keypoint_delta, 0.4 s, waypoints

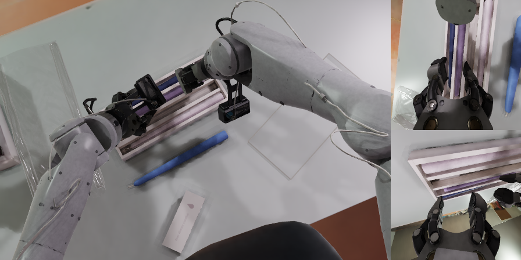R -4 1225 381, -36 93 6, -83 -29 -47, 61. L -112 1228 319, 44 72 54, 55 26 -79, 36. Camera 1288, 0 98 21, 100 0 0

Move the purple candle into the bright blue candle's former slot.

R504507500496499501504503505 L501504501497499504502502497
